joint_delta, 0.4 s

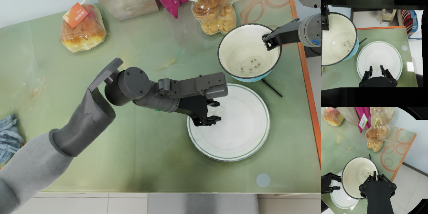R joints 9 33 2 -89 -5 50 60, 483 -297 126, 48 43 -76, 55 -83 -12, 3. L joints -30 6 58 -85 13 50 -53, 333 -159 68, 1 -57 -82, -100 -2 0, 32. Camera 125 -220 695, 34 29 -90, 0 -95 -31

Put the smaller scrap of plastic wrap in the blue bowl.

R311463566281504558465497 L556704434348459443453493
